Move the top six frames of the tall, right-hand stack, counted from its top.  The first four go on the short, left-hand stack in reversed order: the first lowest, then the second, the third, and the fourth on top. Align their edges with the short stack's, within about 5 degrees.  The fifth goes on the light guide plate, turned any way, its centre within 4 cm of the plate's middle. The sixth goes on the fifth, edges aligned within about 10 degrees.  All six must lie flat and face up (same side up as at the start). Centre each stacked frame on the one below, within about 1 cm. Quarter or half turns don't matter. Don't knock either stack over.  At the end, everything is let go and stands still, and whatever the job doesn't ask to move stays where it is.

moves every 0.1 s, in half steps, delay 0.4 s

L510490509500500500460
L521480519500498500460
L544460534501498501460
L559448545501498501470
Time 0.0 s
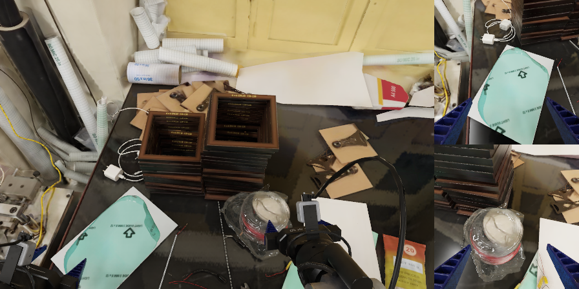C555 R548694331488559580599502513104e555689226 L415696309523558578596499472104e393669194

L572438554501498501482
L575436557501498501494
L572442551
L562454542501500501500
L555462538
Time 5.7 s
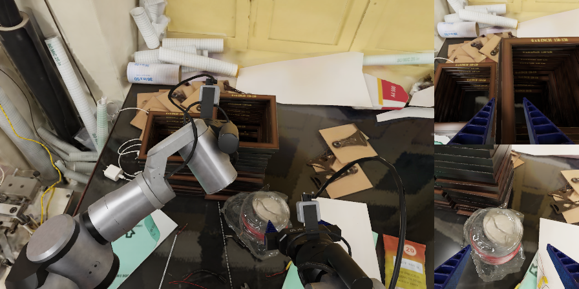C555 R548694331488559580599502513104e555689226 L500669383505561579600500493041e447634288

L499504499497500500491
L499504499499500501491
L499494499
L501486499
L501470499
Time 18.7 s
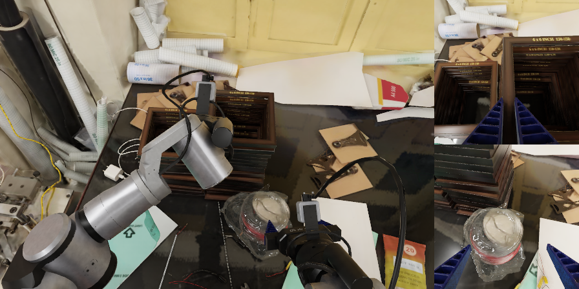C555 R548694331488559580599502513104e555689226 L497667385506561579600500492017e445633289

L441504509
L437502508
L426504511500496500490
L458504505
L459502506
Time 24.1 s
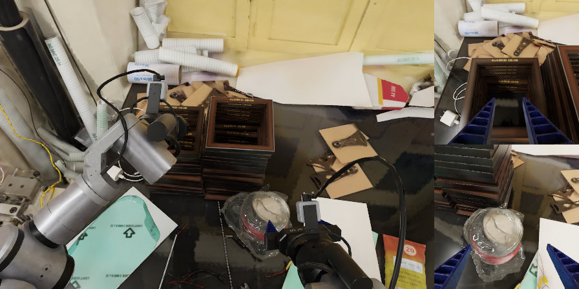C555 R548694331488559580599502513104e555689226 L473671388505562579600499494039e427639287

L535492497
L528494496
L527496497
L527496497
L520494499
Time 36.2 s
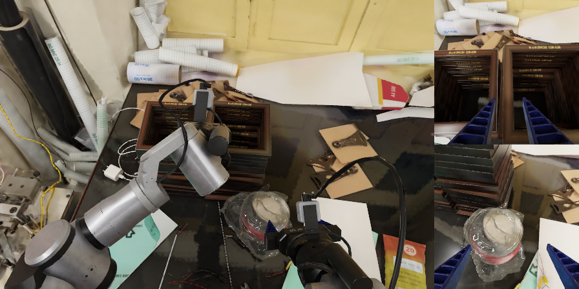C555 R548694331488559580599502513104e555689226 L497673384506562579600500492039e444638288

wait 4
L500512506
L501524511
L498534511
L496538507
L496536504
L497530503
L497522503
L499516501
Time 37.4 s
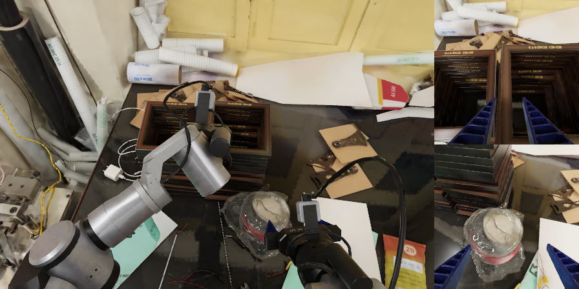C555 R548694331488559580599502513104e555689226 L497676385507561579600500492039e446639287

L497512500499500501468e495494503
L499508499499500501468e495494503
L495500503500500500481
L499500501500500500491
L499500501500500500490
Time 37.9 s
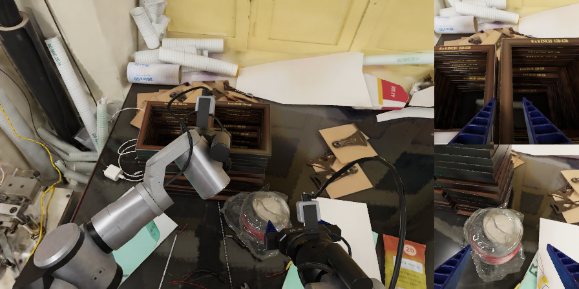C555 R548694331488559580599502513104e555689226 L498681386507561579600500492033e447640287

L497502500500500500490
L500492500
L500482500
L500468500
L501458501
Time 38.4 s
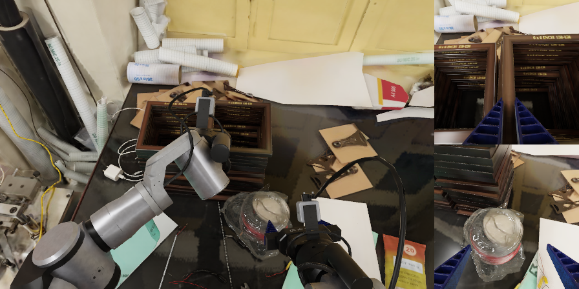C555 R548694331488559580599502513104e555689226 L497681386506561579600500492017e446639287

L503472500
L503488500
hold
hold
hold
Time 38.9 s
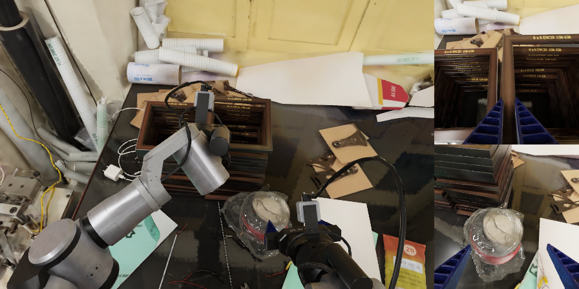C555 R548694331488559580599502513104e555689226 L497676386506562579600500492017e446637288

L485498502
L466498505
Re540494498 L442500507
Re552492496 L432502507499498499490
L442502505
L445502504
Re551488497 L438500506500498500490
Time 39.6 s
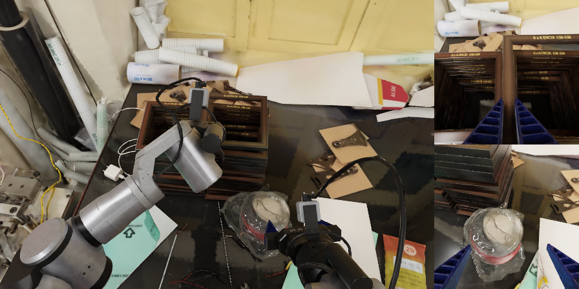C555 R548694331488558580599503512104e556689225 L491674387506561579600500492017e440637288

Re562484497 L428500508
R497494506499500499460 L432500507
R494482516497504500460 L431500508
R494476522497504500460 L431500508
R489464533497506500469e534474570 L435502506
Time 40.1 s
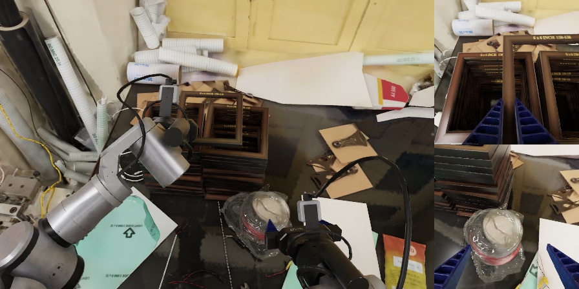C555 R548694331488558580599503512104e563687226 L475674389505562579600500494017e429639287

R490454544494510500481e534462594 L435502506
R493452544496508496493 L445504507e475512489
R491456546496508496500 L463514505e487516491
R489456552494510497500 L476528503
R489450557496512499500e508440590 L473534503
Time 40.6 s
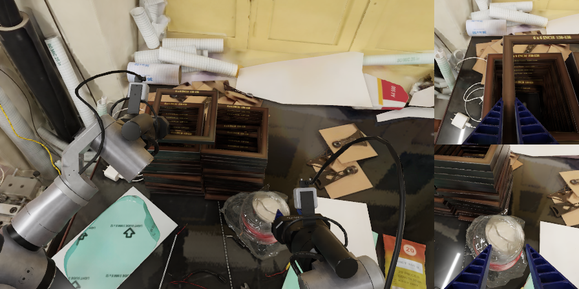C555 R546689336491561578600503509045e566684237 L458674391505562579600500494017e418639285

R496468537499510499500e524454554 L480522501
R501472538497510497500 L493520499
R496470547494512497500 L501522501
R493462553496512499500 L503528500
R499474540497510497500e508450542 L500522500
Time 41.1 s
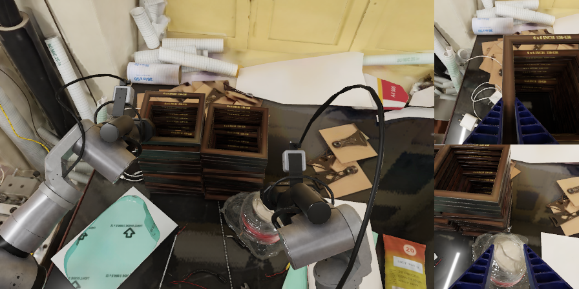C555 R541677348496565576600502503041e564674259 L450678392505561579600500494017e413642283

R505480534499510499500e515456532 L499514499
R509484532499510499500 L500510500
R509486529499510499500 L500510500
R510488525500510497500 L501508499
R511490521501510499500 L499508499
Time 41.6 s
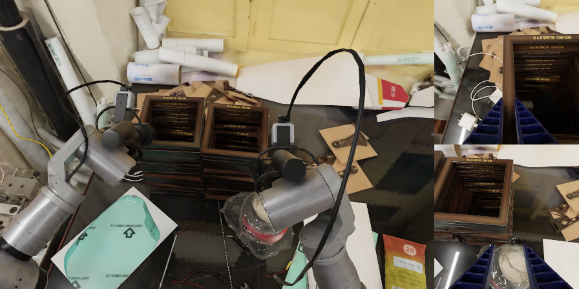C555 R536671357500569572600501499041e561664271 L450682392505561579600500494017e413644282

R514490518501510501500e525472511 L500506500
R515492516501510501500e530472511 L500506500
R524492516503508497500 L500506500
R519494515501508499500 L500506500
R519492515501510499500 L500506500
